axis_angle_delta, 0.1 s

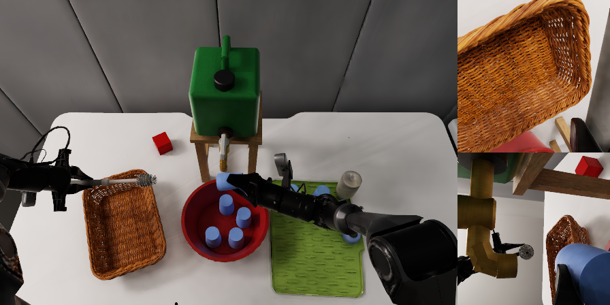R 355 -6 194, 42 88 -22, 1 -25 -97, 37. L 354 366 168, 33 -38 -86, 94 7 33, 14. Camera -6 -23 896, 54 4 -84, 5 -100 -2

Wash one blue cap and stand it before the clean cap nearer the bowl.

right position: -1.7 -2.9 -2.5; rotation: -0.98 0.04 0.19 12.7; gripper: 0.0
left position: 0.0 0.0 0.0; gripper: 0.0
